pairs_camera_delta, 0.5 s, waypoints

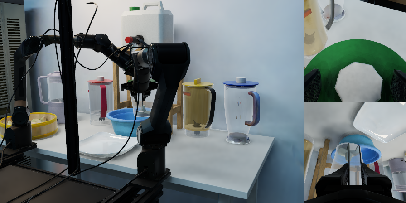R -50 -16 1203, -9 56 83, -99 2 -12, 23. L -41 -106 1270, 79 61 1, -14 20 -97, 65. Camera 421, -1 -98 -18

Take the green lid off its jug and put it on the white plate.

R: position x=+0 y=+1 z=+0 rotation rx=-0.4 ry=+0.0 rz=-0.2 grip=-23 | L: position x=+2 y=+0 z=-2 rotation rx=-0.2 ry=+0.3 rz=-0.9 grip=-11
